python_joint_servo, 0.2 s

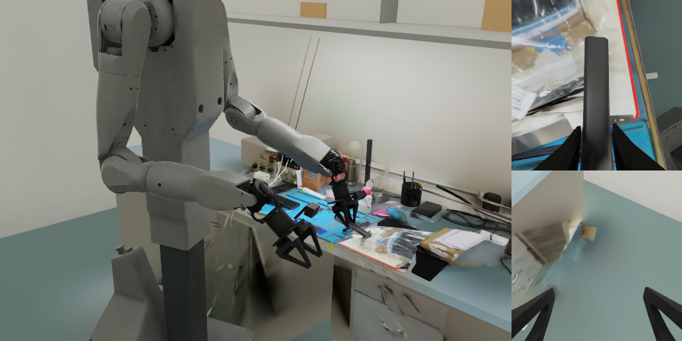R joints 6 -9 -1 96 -1 -39 0, 593 -297 226, 78 -8 -62, 0 -99 13, 89. L joints 2 24 -16 -75 -1 39 28, 541 271 64, 40 -24 -88, -51 -86 1, 31. Torso joints -65. Base. Camera 955 -1396 879, -40 85 -34, 90 43 0
right.servo_j([0.108, -0.149, -0.017, 1.683, -0.018, -0.684, -0.001])
right.gripper.move(0.089)
left.servo_j([0.026, 0.426, -0.275, -1.315, -0.009, 0.678, 0.486])
left.gripper.move(0.031)
torso.move(-0.065)
base.move(0.000, 0.000, 0.000)

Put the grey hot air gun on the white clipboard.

left.servo_j([0.133, 0.397, -0.287, -1.190, -0.010, 0.673, 0.488])
left.gripper.move(0.007)
